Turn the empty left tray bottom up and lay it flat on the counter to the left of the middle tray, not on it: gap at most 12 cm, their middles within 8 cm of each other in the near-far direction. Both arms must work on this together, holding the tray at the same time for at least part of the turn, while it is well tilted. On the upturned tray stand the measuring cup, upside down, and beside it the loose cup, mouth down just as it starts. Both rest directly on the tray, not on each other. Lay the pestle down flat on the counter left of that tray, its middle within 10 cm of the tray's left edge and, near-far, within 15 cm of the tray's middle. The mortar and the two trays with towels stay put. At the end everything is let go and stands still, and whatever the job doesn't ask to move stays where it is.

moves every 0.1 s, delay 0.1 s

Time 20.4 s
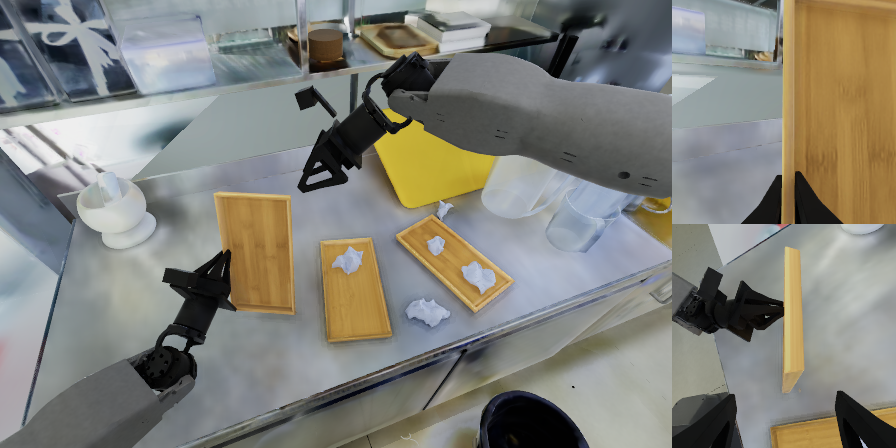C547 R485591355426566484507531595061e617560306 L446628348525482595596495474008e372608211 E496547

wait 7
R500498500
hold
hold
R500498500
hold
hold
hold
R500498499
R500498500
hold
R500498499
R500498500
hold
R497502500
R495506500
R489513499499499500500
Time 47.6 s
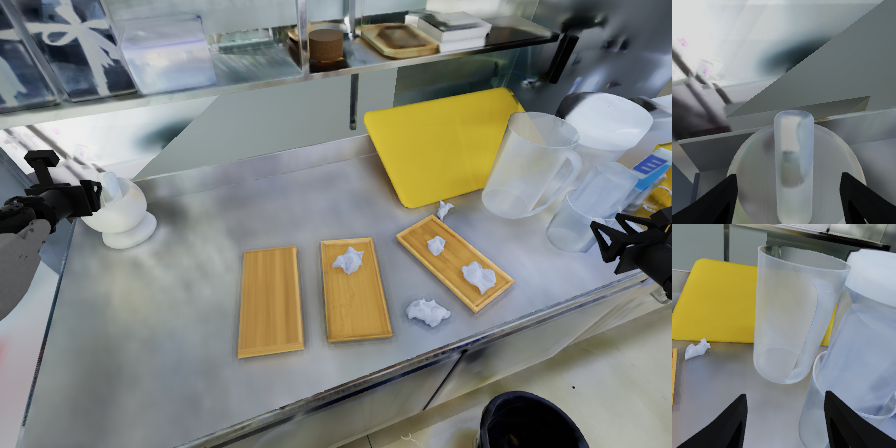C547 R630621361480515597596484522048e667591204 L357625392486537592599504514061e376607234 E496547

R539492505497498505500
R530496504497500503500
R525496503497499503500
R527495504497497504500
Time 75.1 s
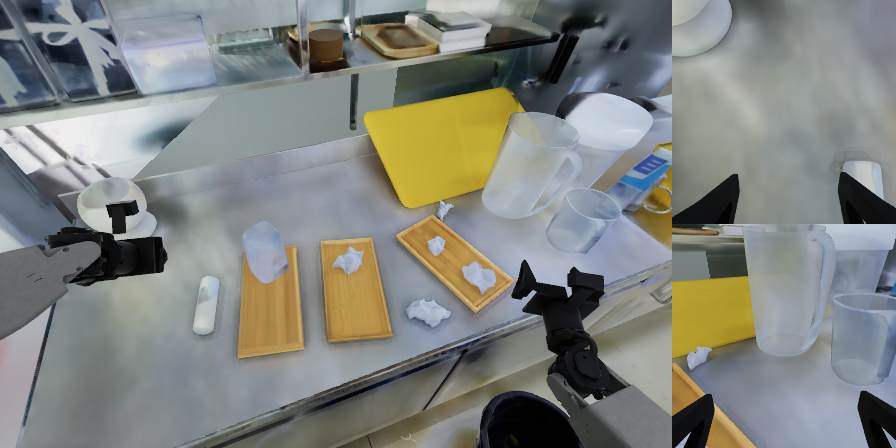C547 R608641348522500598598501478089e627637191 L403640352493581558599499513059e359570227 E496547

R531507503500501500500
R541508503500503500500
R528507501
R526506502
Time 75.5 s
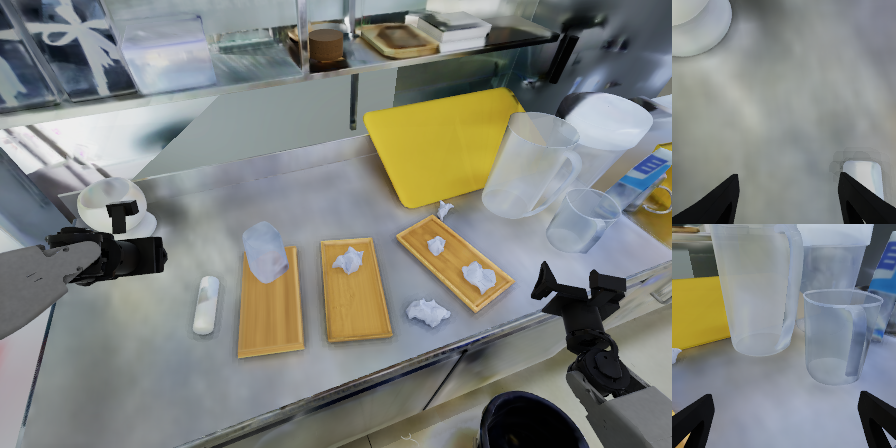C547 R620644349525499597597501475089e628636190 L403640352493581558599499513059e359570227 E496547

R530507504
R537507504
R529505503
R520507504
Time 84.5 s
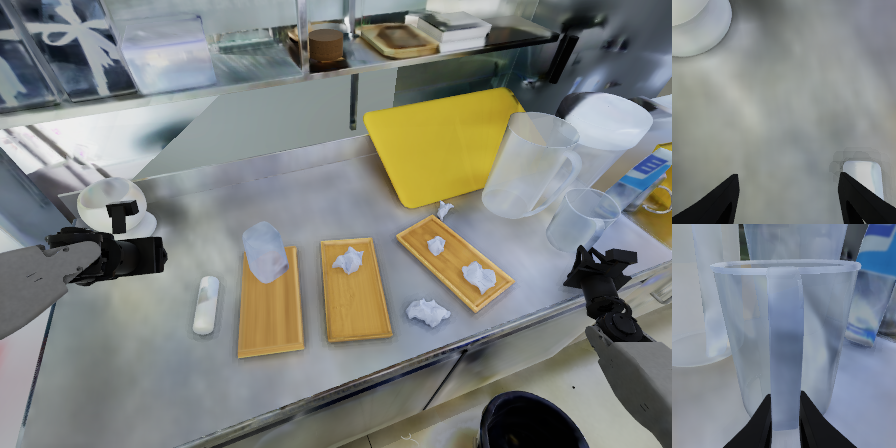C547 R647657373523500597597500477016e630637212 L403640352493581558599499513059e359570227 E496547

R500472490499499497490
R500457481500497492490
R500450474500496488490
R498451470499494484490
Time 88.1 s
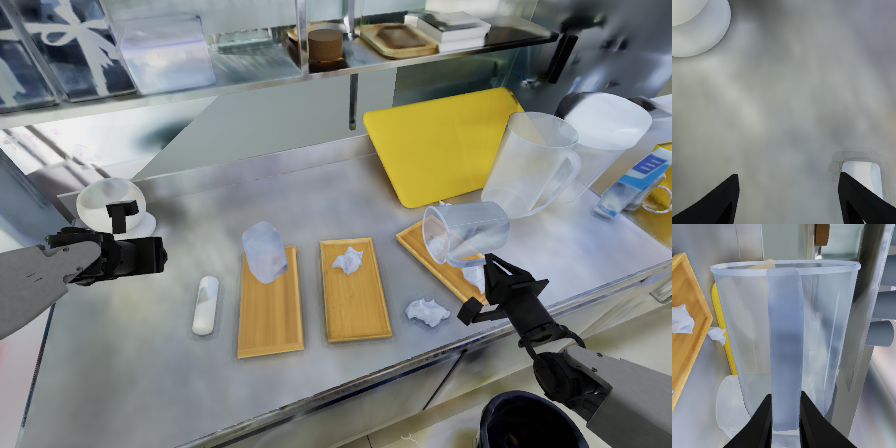C547 R569629344477504597498400504016e658608216 L403640352493581558599499513059e359570227 E496547

R472484499506495490490
R468484498507494487490e492508514
R472487498505494490490e492508509
R470487496505494491490
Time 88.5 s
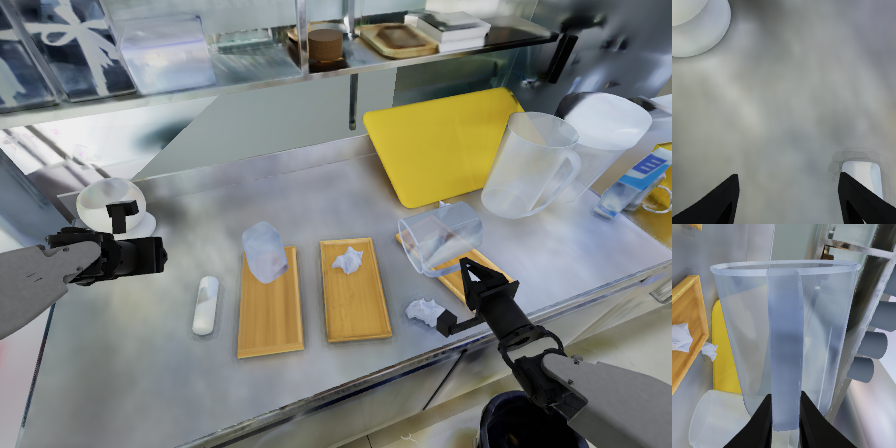C547 R557628342471506595480402500016e656610222 L403640352493581558599499513059e359570227 E496547

R465490495506494487490
R471488497505495490490
R470483498506494490490
R467485497507494486490
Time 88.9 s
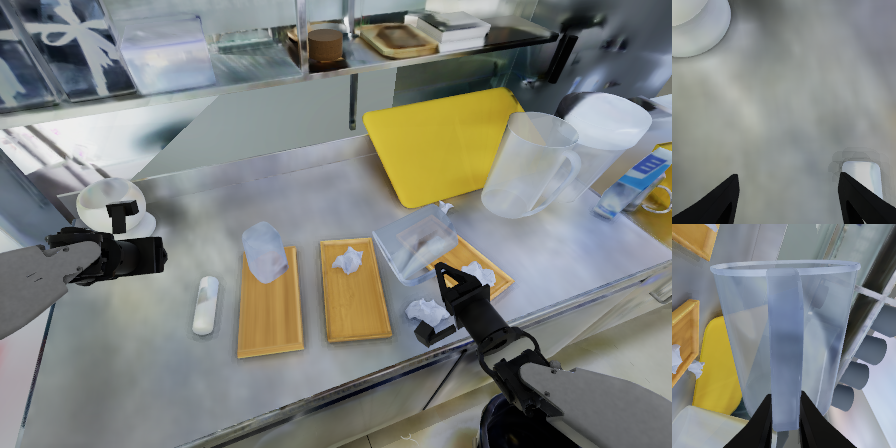C547 R546628340465507593465407494016e653614226 L403640352493581558599499513059e359570227 E496547

R471488497505494490490e489509511
R469486497505494491490e487512511
R466487495506493487490
R471492494504494490490
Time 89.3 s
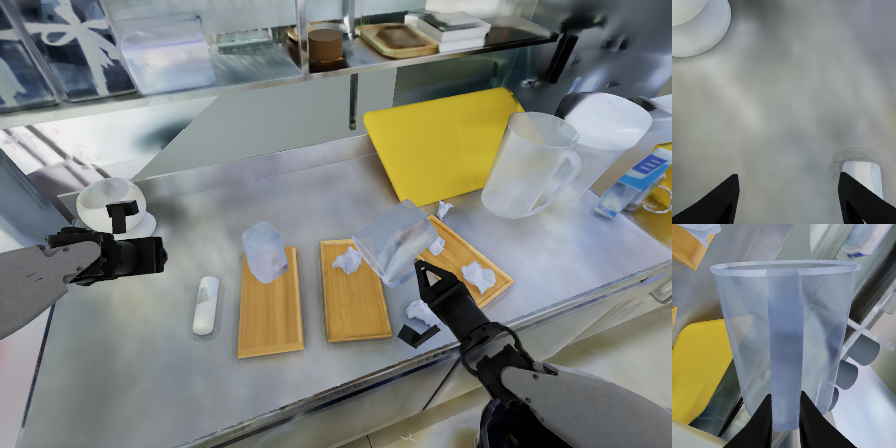C547 R536628339460510591448415486016e650617231 L403640352493581558599499513059e359570227 E496547

R470486496507493491490
R467488496508492488490
R475492496505493492490
R474490497507492493490
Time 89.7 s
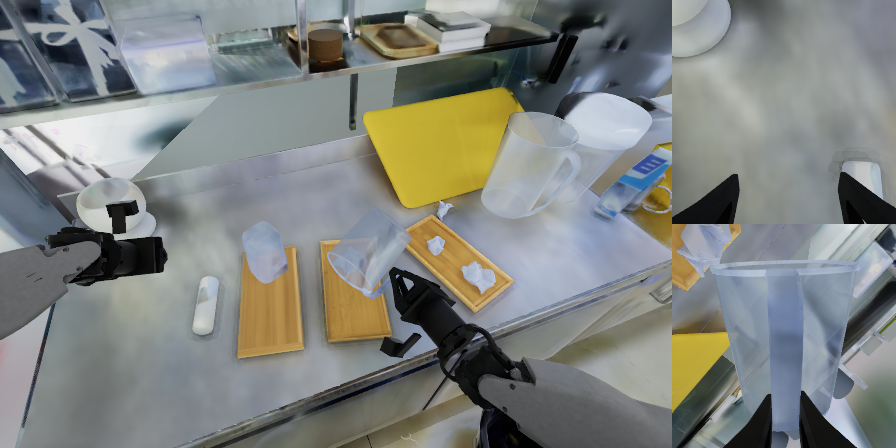C547 R524628336453513587437426477016e646620237 L403640352493581558599499513059e359570227 E496547

R471493496509490489490
R464495494510488486490
R463493494510488486490
R464492495510488486490
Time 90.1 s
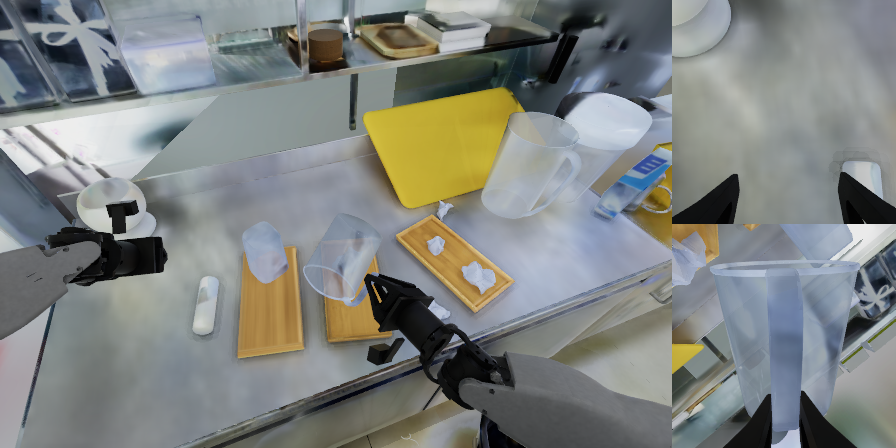C547 R512628333443513581430440460016e642622242 L403640352493581558599499513059e359570227 E496547

R464492495510488487490e483506519
R463491495511489487490e481506519
R462494493510488487490
R461495492509487487490
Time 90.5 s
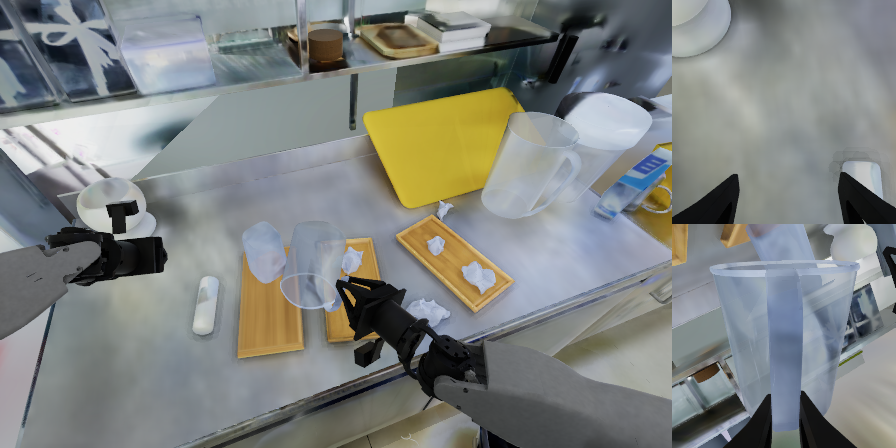C547 R499629330433517573428461443016e636624250 L403640352493581558599499513059e359570227 E496547

R463492494510488487490
R464491496511489487490
R463492494510488487490
R465499495509490489490
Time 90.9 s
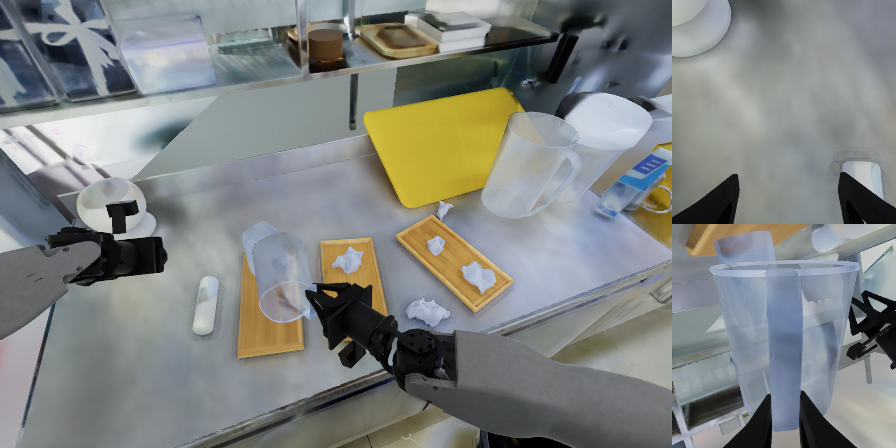C547 R485631327426524563433483428016e629624259 L403640352493581558599499513059e359570227 E496547

R469503498508492492490
R475512501506495495490e483494522
R479519501504497497490e486493520
R489515504504499499490
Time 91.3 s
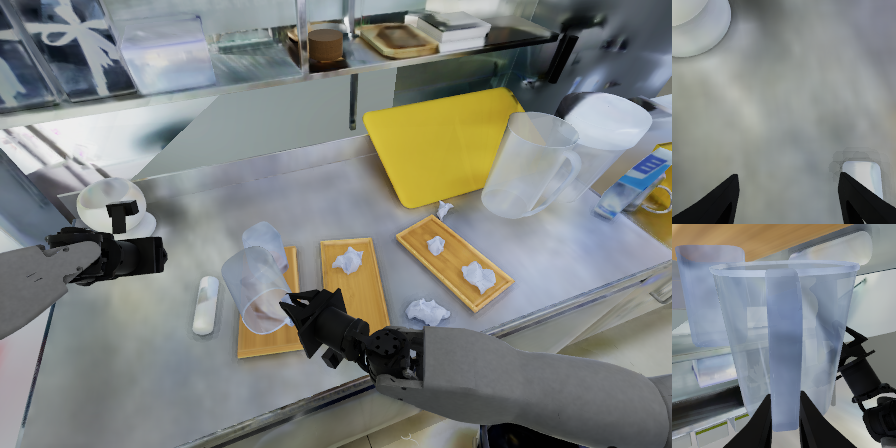C547 R474637325423528557440496420016e622624267 L403640352493581558599499513059e359570227 E496547

R495510505504500500490
R501509499e502491507
R504511494e506487508
R504505497
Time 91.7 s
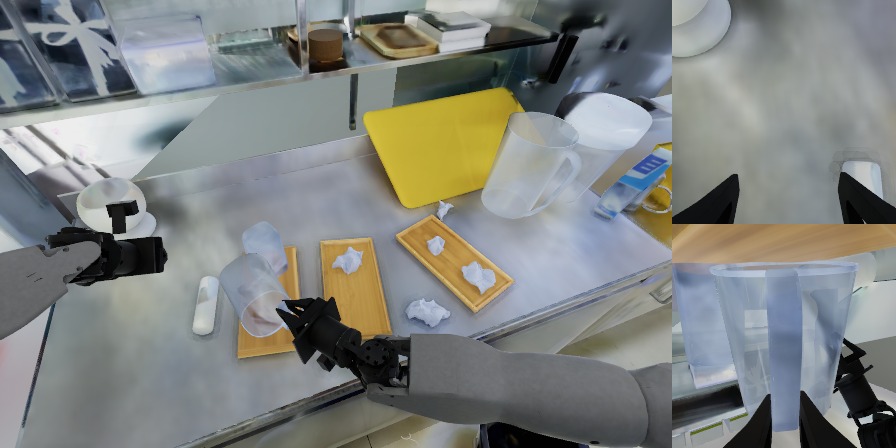C547 R472643325423525559439500421016e621623270 L403640352493581558599499513059e359570227 E496547

R506505499
R506508497
R506510496e505487508
R506511496e505485510
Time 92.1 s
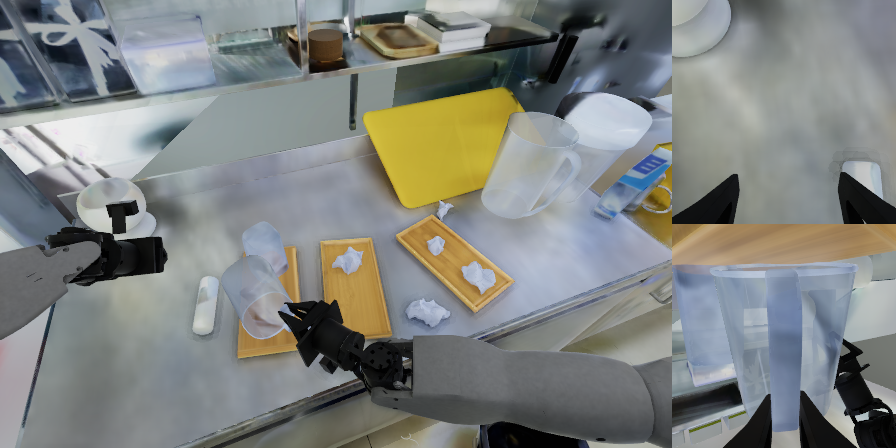C547 R474644325423523559439500420016e622620271 L403640352493581558599499513059e359570227 E496547

R505511497498499497490
R506508501
R504508498
R505510498e502493503
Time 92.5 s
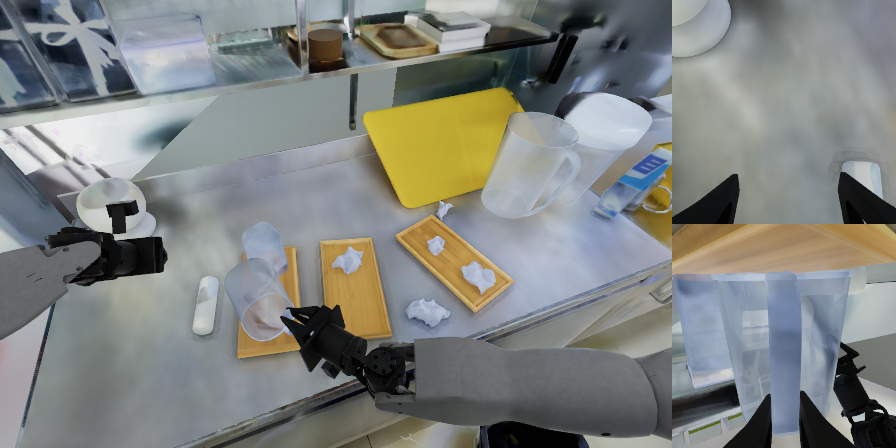C547 R474645324422524558440499420016e623617274 L403640352493581558599499513059e359570227 E496547

R505510497e502493504
R504509498
R504507500
R503507499
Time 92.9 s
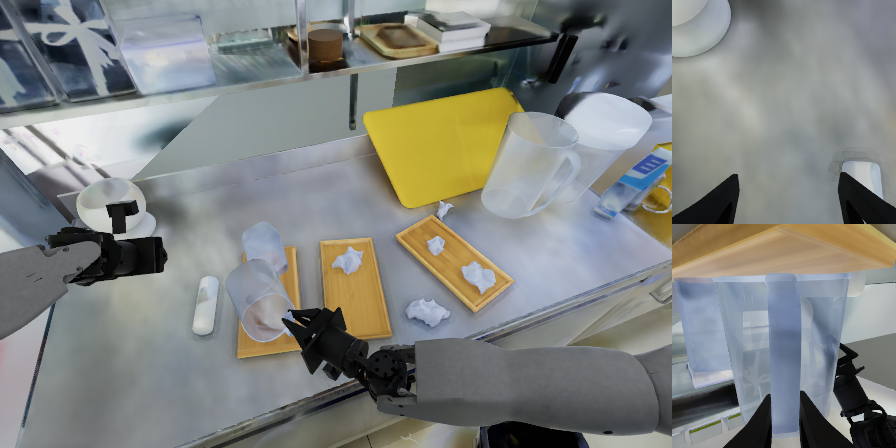C547 R475646323422523558440499420016e624616275 L403640352493581558599499513059e359570227 E496547

R503507499
R503507499
R503507499
R503506499
R502505500
R502504500
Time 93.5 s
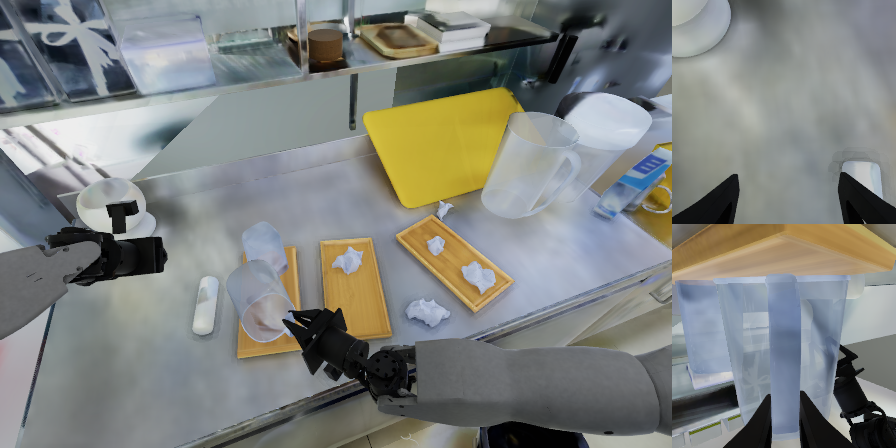C547 R475647323422524558441499420016e624616275 L403640352493581558599499513059e359570227 E496547

R501503500
hold
hold
hold
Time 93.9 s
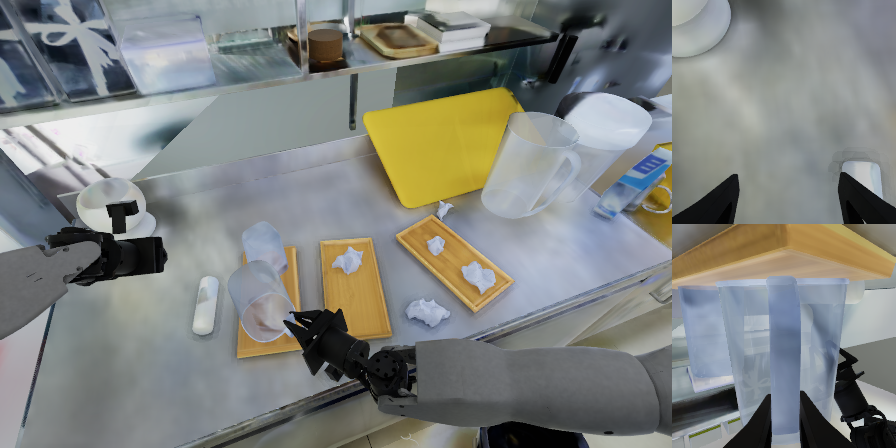C547 R476648323422525557440500420016e624616275 L403640352493581558599499513059e359570227 E496547

hold
hold
R500498500
R500498499500500501537
R500498499500500501537
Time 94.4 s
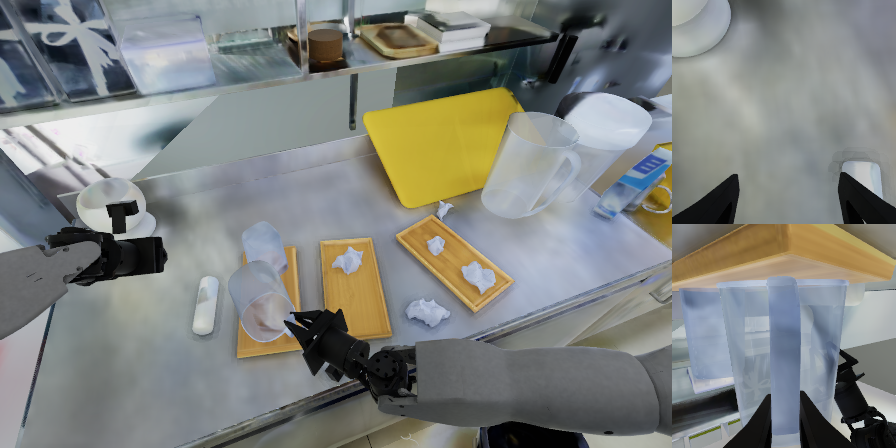C547 R476649323422526557440500420018e624616274 L403640352493581558599499513059e359570227 E496547

R499496500501500501532
R496488501502500502511
R497489501
R498491501
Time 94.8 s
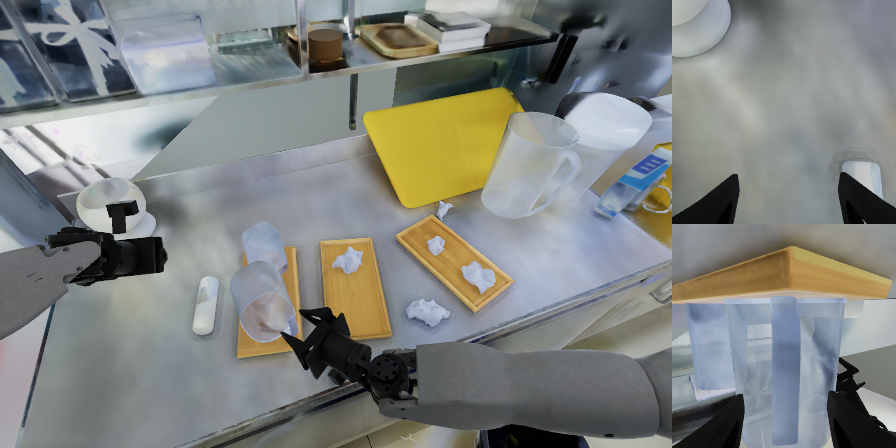C547 R477652323423528558440499420051e624616274 L403640352493581558599499513059e359570227 E496547

R498493501
R499495499
R501495499
R507494495
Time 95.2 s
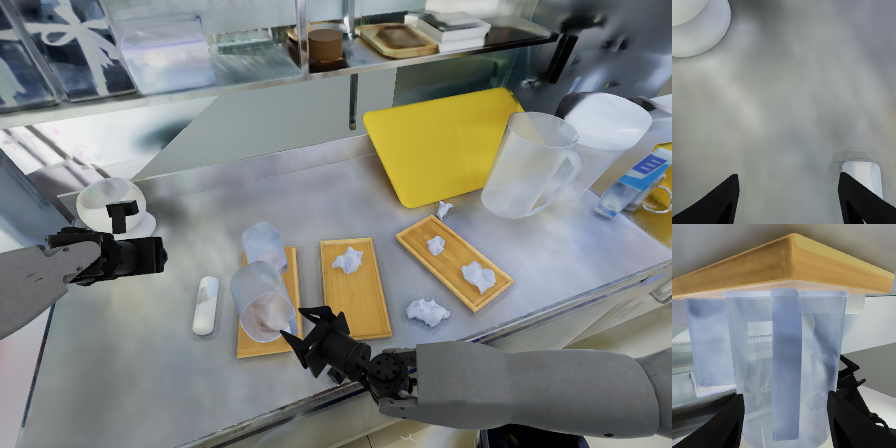C547 R477651323423527558440499420051e625616274 L403640352493581558599499513059e359570227 E496547

R513493491
R523488486
R530483482
R532475479
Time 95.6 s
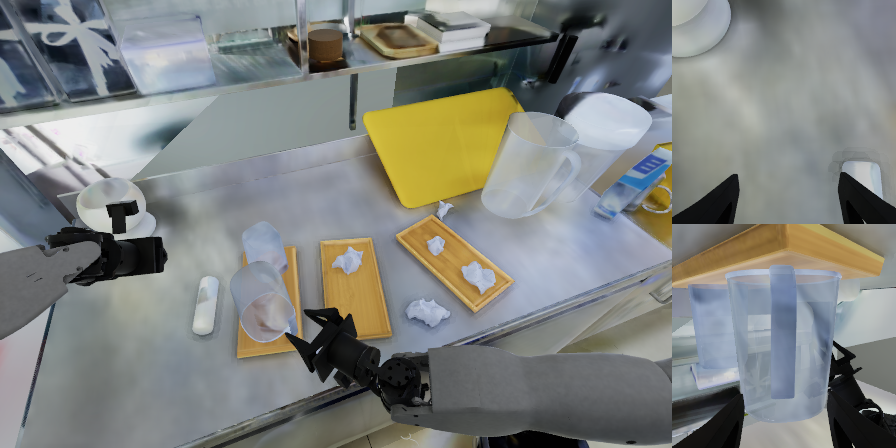C547 R481646319423525558440499420051e630614271 L403640352493581558599499513059e359570227 E496547

R531470481
R523475486
R516481492
R508490497
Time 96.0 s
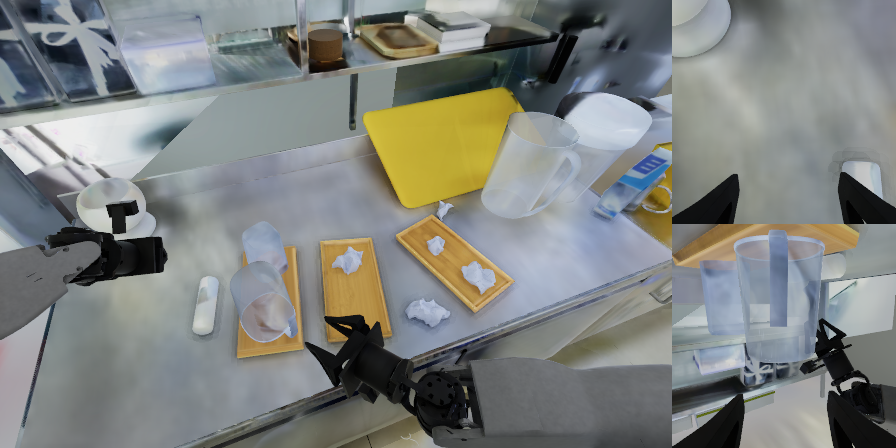C547 R491636311422526558440499420051e640608266 L403640352493581558599499513059e359570227 E496547

R504497500
hold
hold
hold
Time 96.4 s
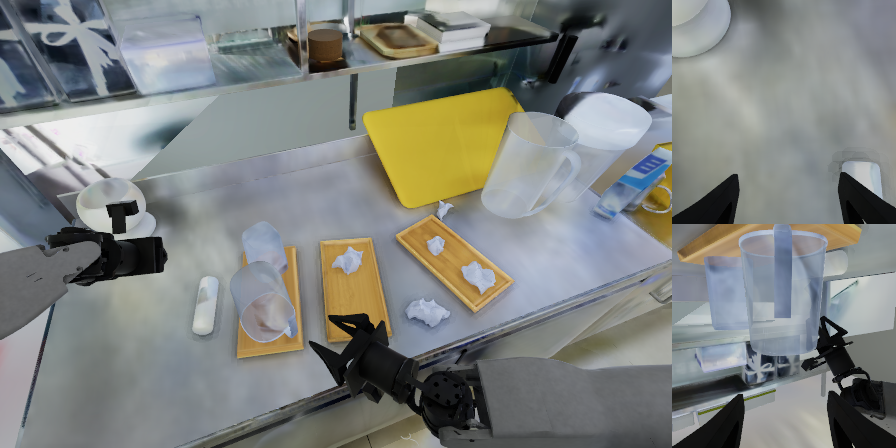C547 R492635311423526558440500420051e641606266 L403640352493581558599499513059e359570227 E496547

hold
hold
hold
hold
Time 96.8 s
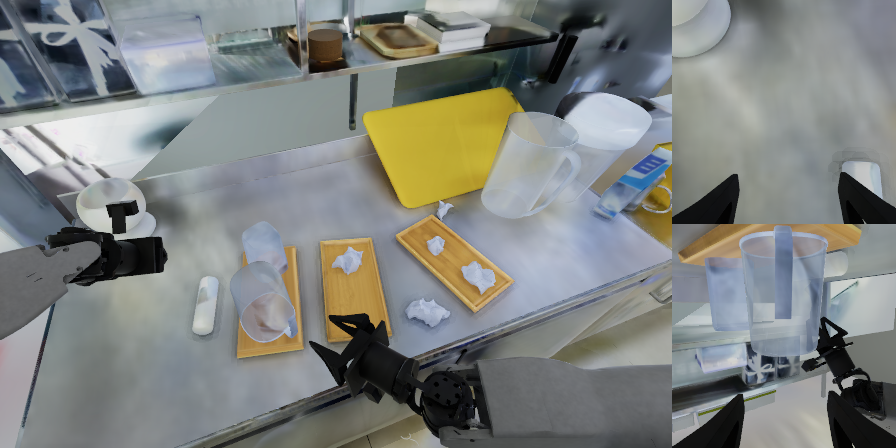C547 R492635311423526558440500420051e641606266 L403640352493581558599499513059e359570227 E496547

hold
hold
hold
hold
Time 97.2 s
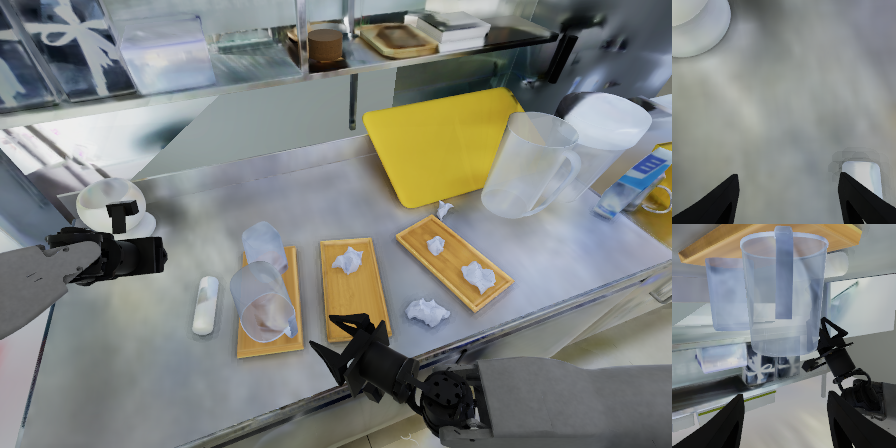C547 R492635311423526558440500420051e641606266 L403640352493581558599499513059e359570227 E496547

hold
hold
hold
hold
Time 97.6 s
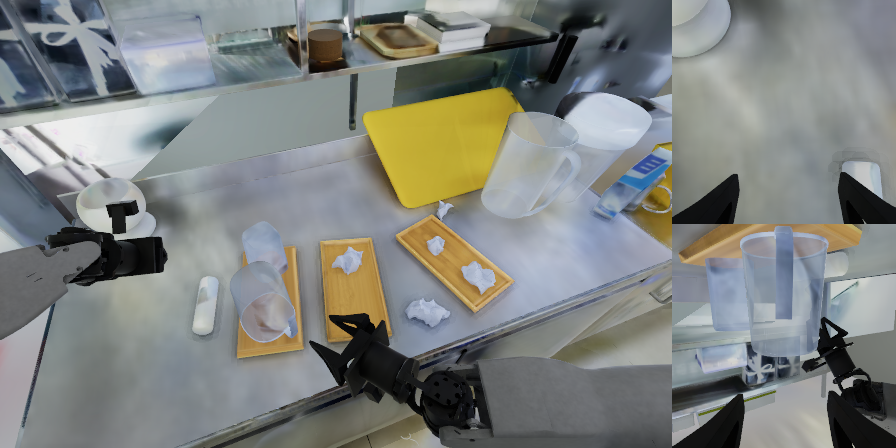C547 R492635311423526558440500420051e641606266 L403640352493581558599499513059e359570227 E496547

done
